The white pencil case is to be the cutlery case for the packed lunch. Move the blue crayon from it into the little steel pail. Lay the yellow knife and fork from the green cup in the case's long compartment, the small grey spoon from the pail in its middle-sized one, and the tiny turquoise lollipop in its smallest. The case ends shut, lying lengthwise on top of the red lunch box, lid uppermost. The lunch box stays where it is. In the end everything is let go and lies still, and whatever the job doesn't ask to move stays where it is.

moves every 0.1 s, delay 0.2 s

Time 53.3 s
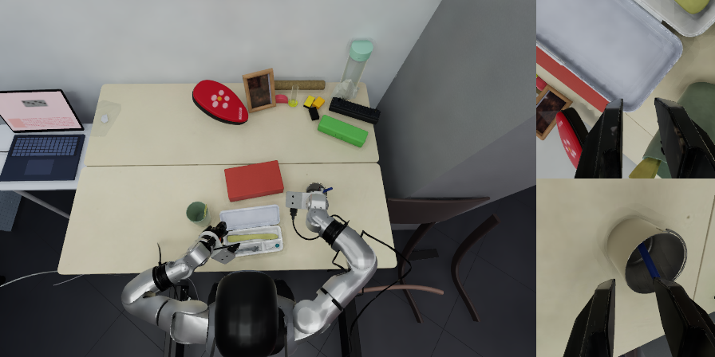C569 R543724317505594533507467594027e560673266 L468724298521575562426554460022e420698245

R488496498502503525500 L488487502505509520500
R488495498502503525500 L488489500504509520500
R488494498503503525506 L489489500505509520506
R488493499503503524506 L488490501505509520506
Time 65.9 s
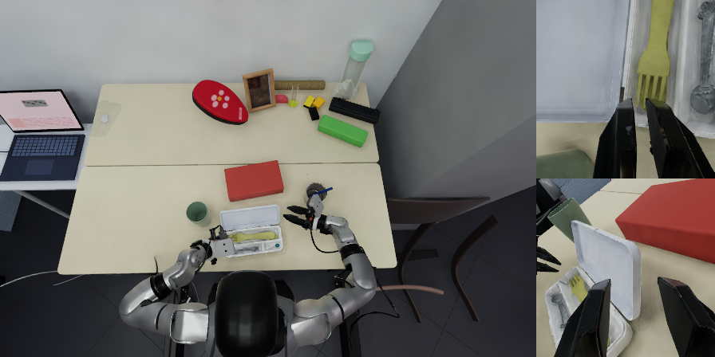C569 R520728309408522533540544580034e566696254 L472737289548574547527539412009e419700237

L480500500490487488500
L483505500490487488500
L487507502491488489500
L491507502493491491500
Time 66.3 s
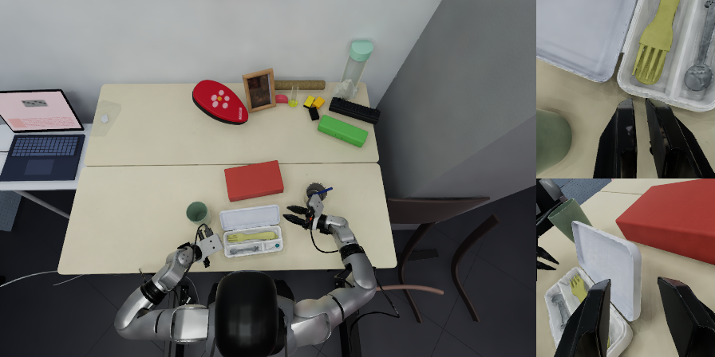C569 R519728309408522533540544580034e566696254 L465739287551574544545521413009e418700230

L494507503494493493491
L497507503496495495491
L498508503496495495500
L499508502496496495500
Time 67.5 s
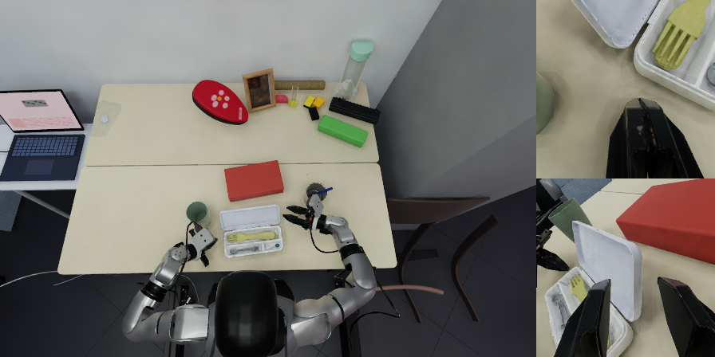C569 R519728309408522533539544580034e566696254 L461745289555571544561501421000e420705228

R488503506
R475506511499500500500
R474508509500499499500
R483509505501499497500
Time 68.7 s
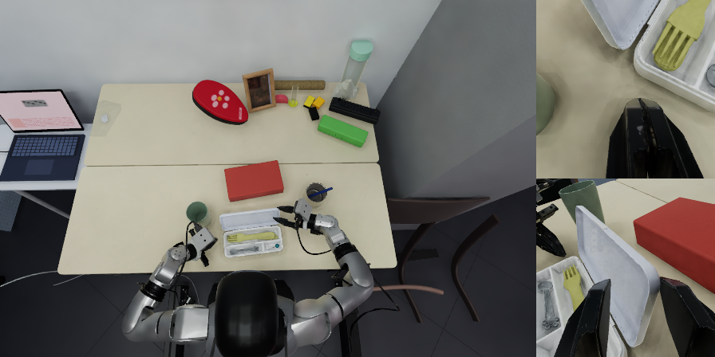C569 R511727307406524526530515594034e565698254 L461745289556571543561500421000e420705228

R502501484520488493500
R502501484521489493500
R503503485521489493500
R503503486521490493500
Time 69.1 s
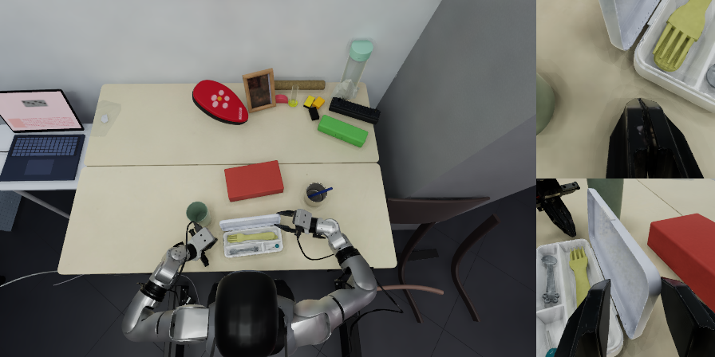C569 R511727302405525520518490598034e567697252 L461745289556571543561500421000e420705228

R503504487521491493500
R503505487521491494500
R504506487522491494500
R504507488522491494500
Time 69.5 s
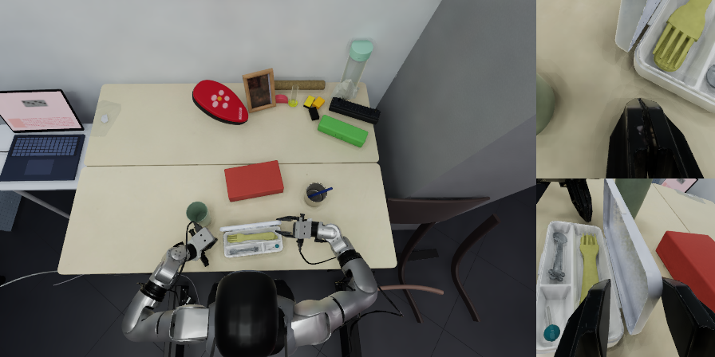C569 R512727297405527514504466594034e567698250 L461745289556571543561500421000e420705228

R503508487521491494500
R503508487521492494500
R503512485514495496500
R503515484506497498500e499510488
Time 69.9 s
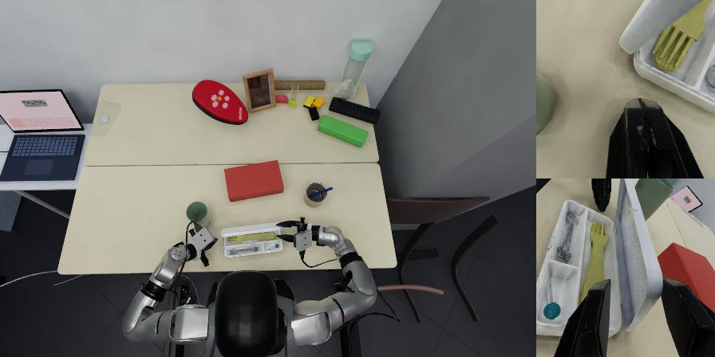C569 R513729293405529512493442581034e567700249 L461745289556571543561500421000e420705228

R504517485
R505517487
R512515491
R516512494
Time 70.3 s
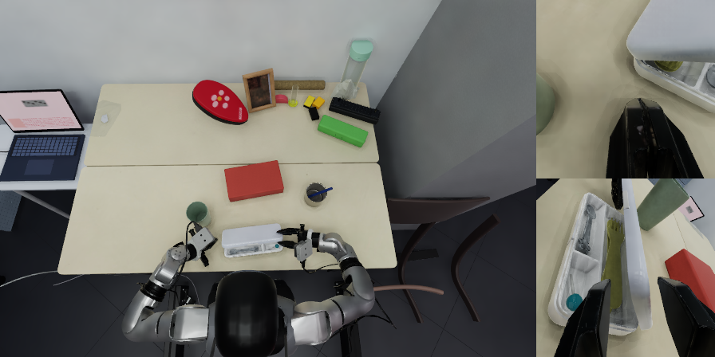C569 R513733288405529511489436576034e566703246 L461745289556571543561500421000e420705228

R524507499499502499500
R527502502498503500500
R520500502
R514505502494508500500
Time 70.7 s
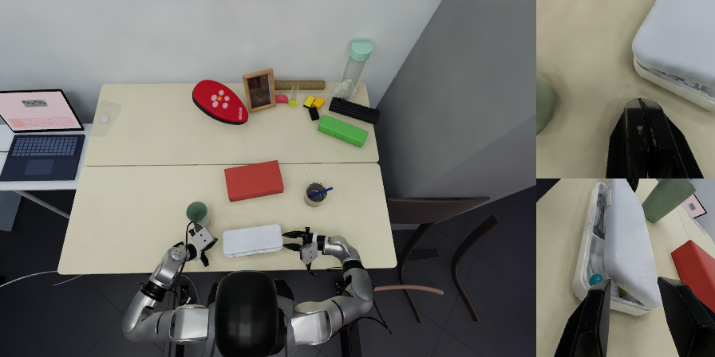C569 R519736287405530512489435575034e566704246 L461745289556571543561500421000e420705228

R509510501490514500500
R506513502487519500494
R502512502487520500494
R500511503486519500491
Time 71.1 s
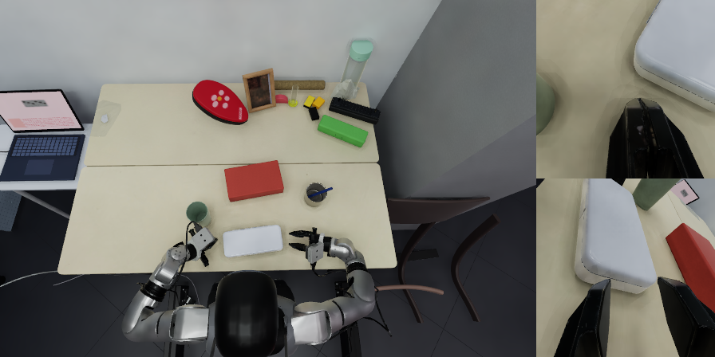C569 R523737288407530520498441581033e567703244 L461745289556571543561500421000e420705228

R500510502486519500494
R501509502485519501492
R502509501484519501495
R502508501484519501492
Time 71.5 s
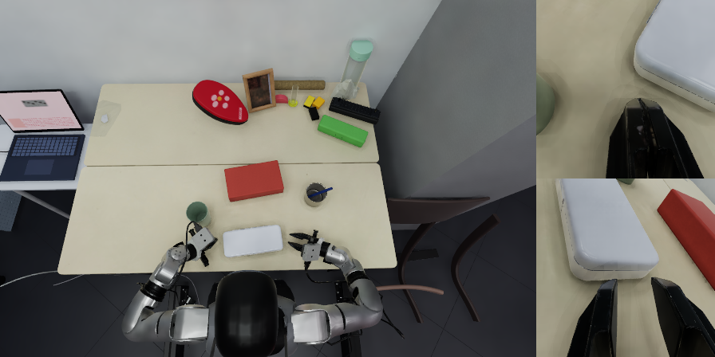C569 R523740289413534535517454587023e570700238 L461745289556571543561500421000e420705228

R503509499483519501494
R503509498483518502492
R503509497483518503495
R503508496482518503495
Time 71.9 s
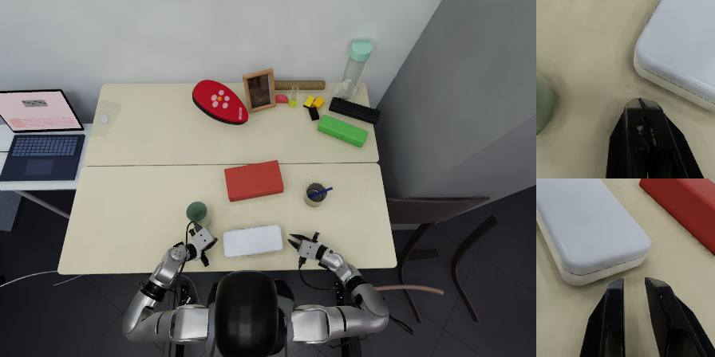C569 R524741290421539548538469587014e572697235 L461745289556571543561500421000e420705228

R503508494482518504500
R500509493482517504492e501498493
R498509492482517505494
R498506494488511503500
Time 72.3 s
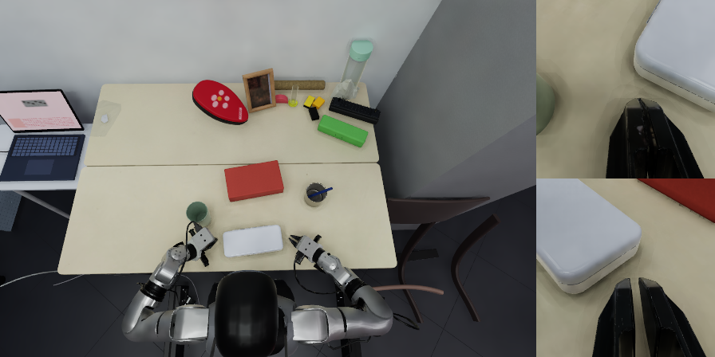C569 R524743290431546556557487581003e573694234 L461745289556571543561500421000e420705228

R499504495494505501500
R501504496
R501504496
R501504496
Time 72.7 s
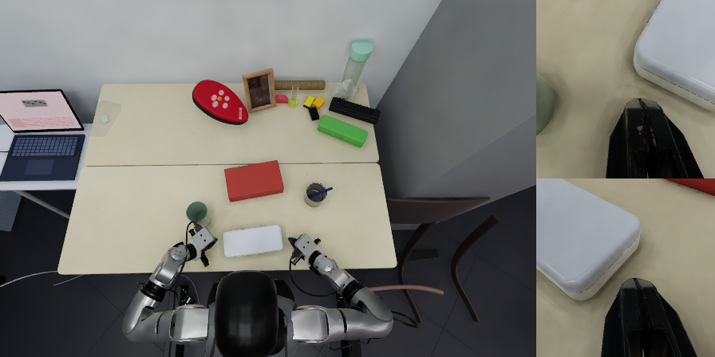C569 R523744289436550558566498575000e573694233 L461745289556571543561500421000e420705228

R501504496
R501502497
R500501498
hold
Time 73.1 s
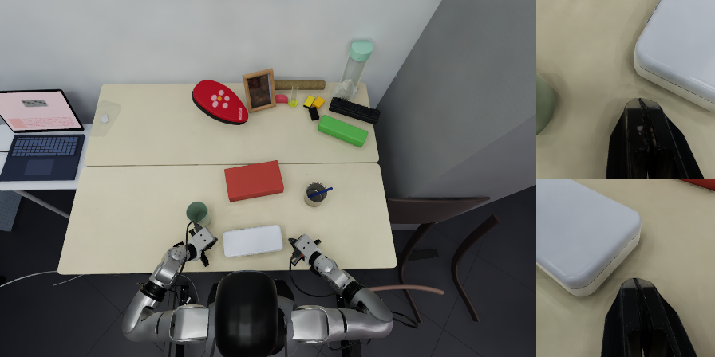C569 R524744289436551558567499575000e573694233 L461745289556571543561500421000e420705228

hold
hold
R495505499 L505502500
R490509499 L509504501499500502500
R487509498 L513505500
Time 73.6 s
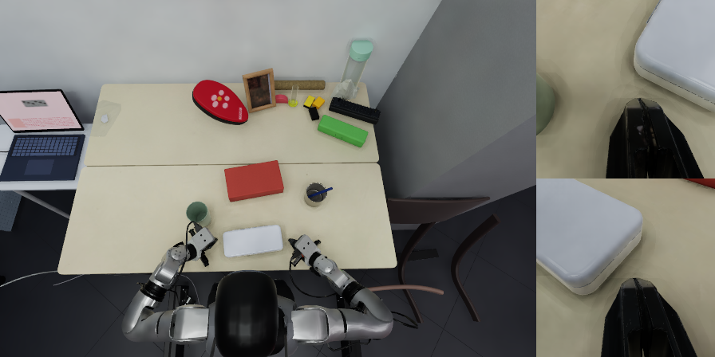C569 R523744288436551558567499575000e573694232 L461745289556571543561500421000e420705228

R489507498 L513506498
R489504498 L512505498
R487502498 L512504499
R487501498 L512502500
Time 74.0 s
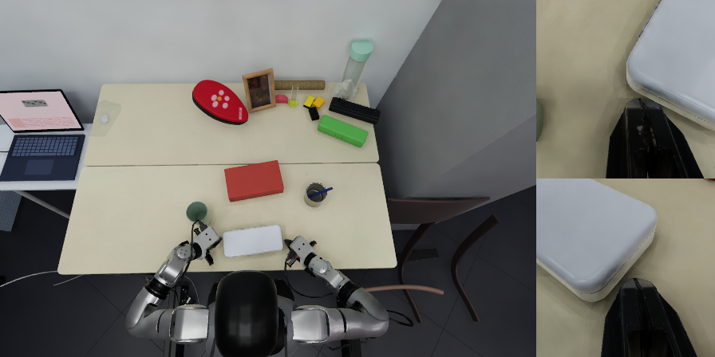C569 R520747288436551558567499574000e572698233 L465746290555572543561501421000e422707231

R485500497 L515502498
R486497496500497501500 L514499496
R487495495500496503500 L513497495499503497500
R487490495500496504500 L514492494499504495500
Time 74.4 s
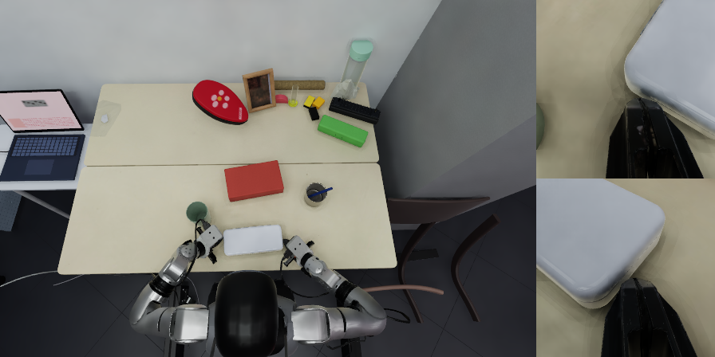C569 R519748289440553560569496572000e571699233 L466747292550574545564504423000e423708233

R488486496500496504500 L514487494499504495500
R488478496500497504500 L514479495500504495500
R487472498501497505500 L514473496500504495500
R487476498501497506500 L513480496500504495500
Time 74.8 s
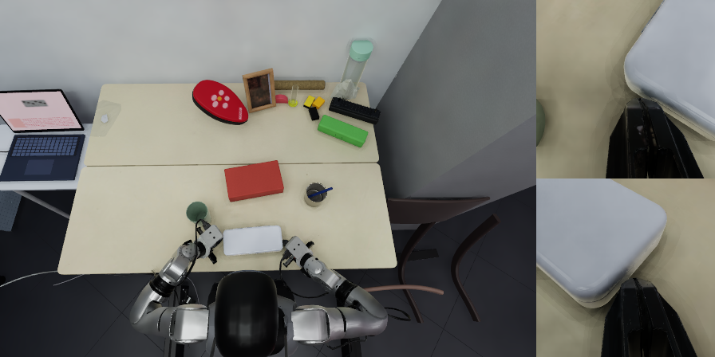C569 R519747288441555559568495573000e572698234 L466746291549575545564504423000e423708234

R487484498501497506500 L513488495500504495500
R487489499501497506500 L513494494500504495500
R487491499501497506500 L514495494500505495500
R488491499501497506500 L514496494499505495500
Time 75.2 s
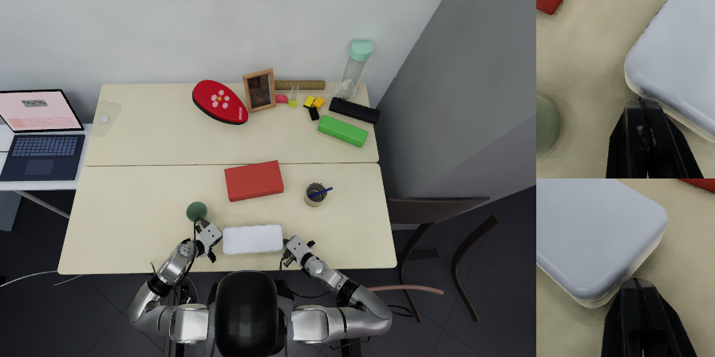C569 R519743288441555559568495573000e573695234 L466741292549575545565504424000e422707235

R488491499501497506500 L514496494499505495500
R488491499501497506500 L514497494499505495500
R488492499501497505500 L513497494499505495500
R488492499502497505500 L513497494499504495500
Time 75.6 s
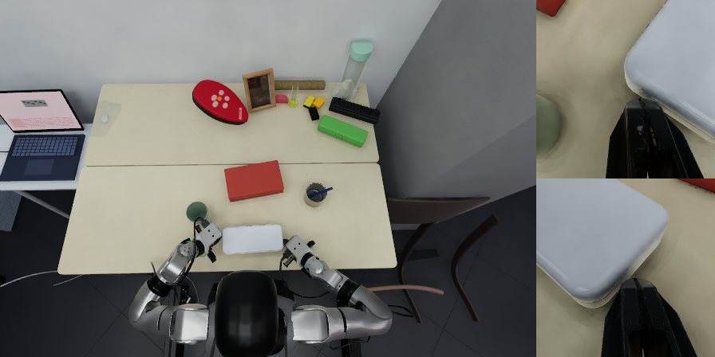C569 R519743288441555559569495573000e573695234 L466741292549574546565505424000e422707235

R488492499502497505500 L513497494499504495500
R488492499502497505500 L513497494499504495500
R489492499501497505500 L513497494499504495500
R489492499501497505500 L513497494499504495500
R488492499501497505500 L513497494499504495500
R488492499502497505500 L513497494499504495500
R488492499502497505500 L513497494499504495500
R488492499502497505500 L513497495500504495500
R492482500501497505500 L514487495500504495500
R495472502501497505500 L515477496500504495500
R497460512501497506500 L518465504499503495500
R496455520501498506500 L519461511499502496500
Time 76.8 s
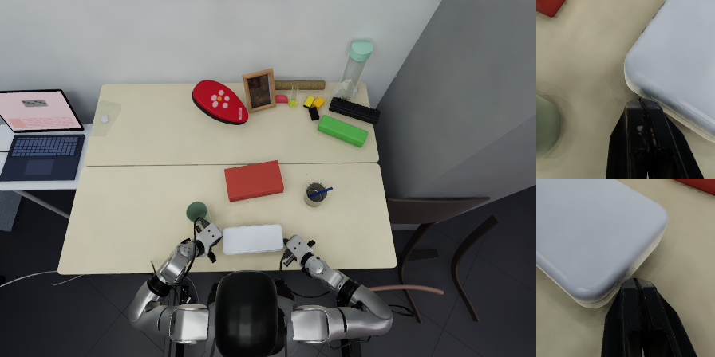C569 R519742288441555559569495573000e573694234 L466740291549574545564504424000e422707235

R496461530501498506500 L518469519498502496500
R493469533500498506500 L515481521496503497500
R493479528500498506500 L514491517495503496500e503485524
R493486530500498505500 L514496518495504496500e503484520
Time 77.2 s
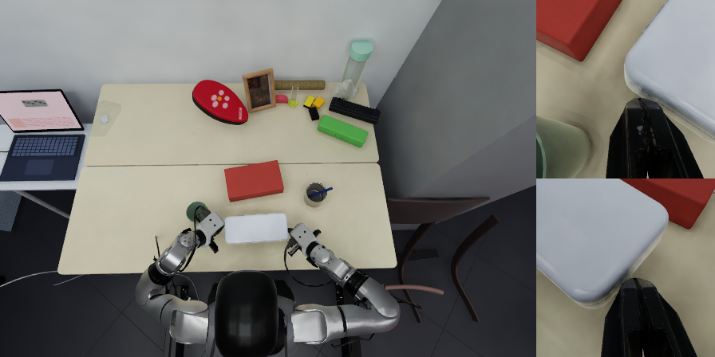C569 R522730296442555560569494572000e574686239 L469726299548573549566507425000e425705248

R492489534500497505500 L516497523497504495500
R493492532500498505500 L515497524499504495500
R492497530500497504500 L514499525499504495500
R490498533500497504500 L513499528500504495500
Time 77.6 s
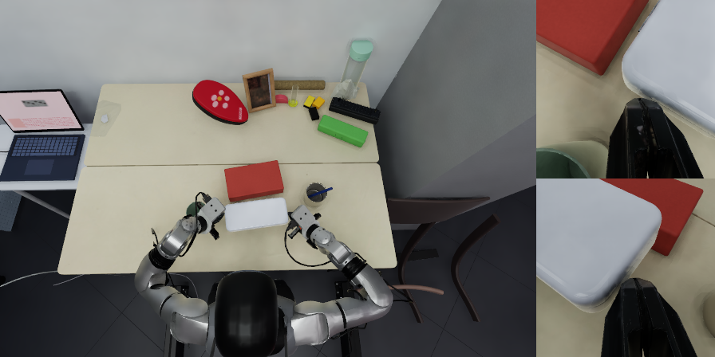C569 R522726309442554561570495571000e572689246 L469725308547575547567505426000e426700255

R490497532501497503500 L513498526501504495500
R490500532500497503500 L513500527501504495500
R488502534500497503500 L512500530501504496500
R488501531500497504500 L511499529501503496500
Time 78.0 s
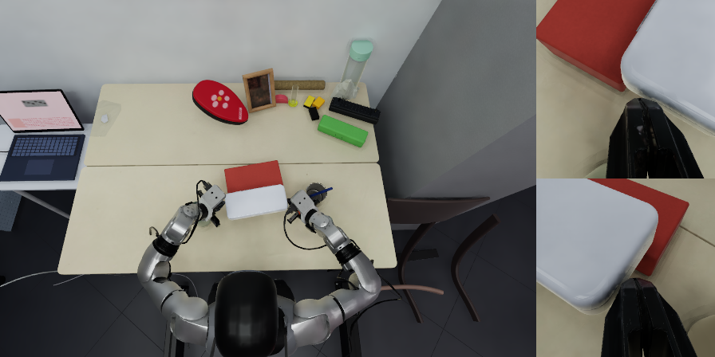C569 R521726320442554561570495571000e567693254 L468727317547575546568503426000e428697261

R488501528500497503500 L510500527501504496500
R487500526501496503500 L510499524502504497500
R486498526502497503500 L508498524502504497500
R487498521502497503500 L510497519502504497500
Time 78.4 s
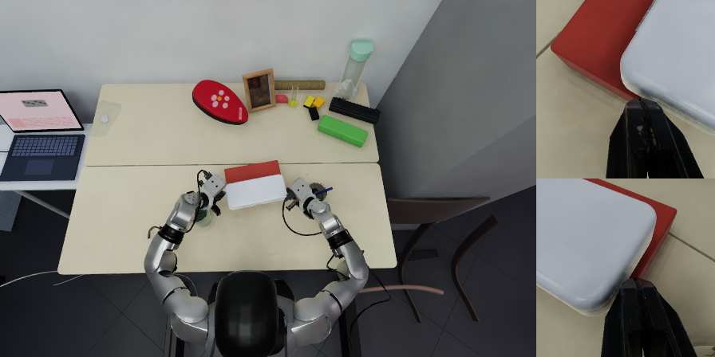C569 R521729331442555561571497570000e561695262 L468729327548575546568501427000e432695266

R487495515502497503500 L511496514502504497500
R487494512502496503500 L511495511503504498500
R487493511502496503500 L510494511503504498500
R486493511502496503500 L510493511502503498500
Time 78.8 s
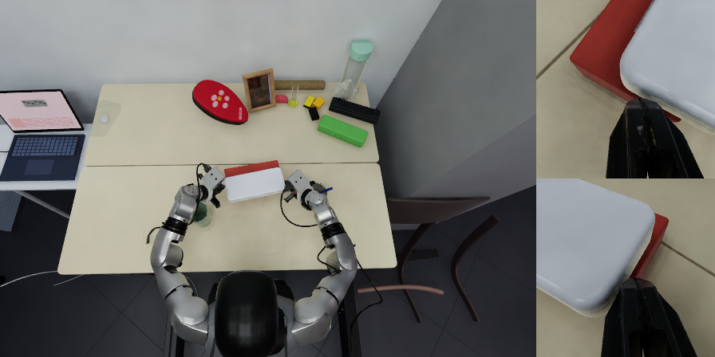C569 R520731337442554561571497570000e555696267 L467730332548575546568500427000e436694269

R486493511502496502500 L510493510502503498500
R486493510502496502500 L510494509502503498500
R486493510502496502500 L510494509503504499500
R487493508502497502500 L511493508502504499500
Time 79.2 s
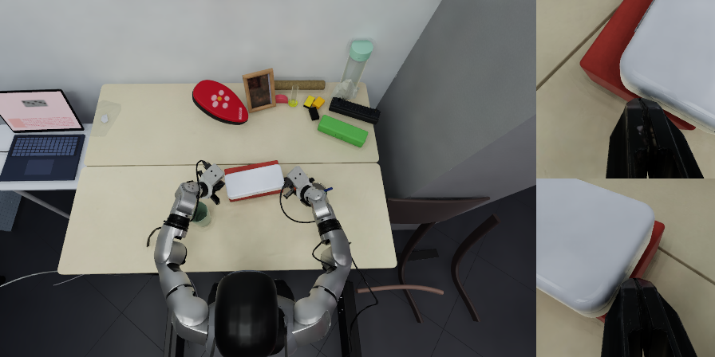C569 R519732340442554561571498570000e551696270 L466731336548574546569500427000e439693271

R487492506502497502500 L511492506502504499500
R488491503502496502500 L512492503502504498500
R487491502502496502500 L512492502503504498500
R488490502502496502500 L512491502503503498500
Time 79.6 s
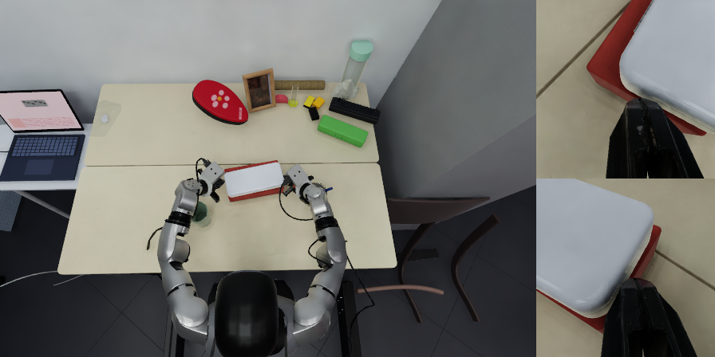C569 R519732342442554561572498570000e548695271 L466732337548575546568500427000e441692272

R487490502502496502500 L512492502502503499500
R488492501502496502500 L512492501502503498500
R488493500502496502500 L511493501501503498500
R487493500502496502500 L511493501502503498500
